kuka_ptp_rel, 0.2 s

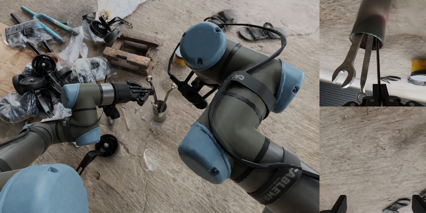R joints -40 -78 -99 -100 61 -77, 442 -183 370, 30 -36 -88, 77 64 0, 88. L joints -81 -101 -130 -17 33 230, 528 35 190, 34 -78 -53, 84 51 -21, 6. Camera 108 7 895, 45 -1 -89, -2 -100 0

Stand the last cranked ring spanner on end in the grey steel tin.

L: PTP_REL {A1 0.00, A2 -0.36, A3 -0.15, A4 0.51, A5 0.00, A6 0.00}
L: GRIP(0.1)
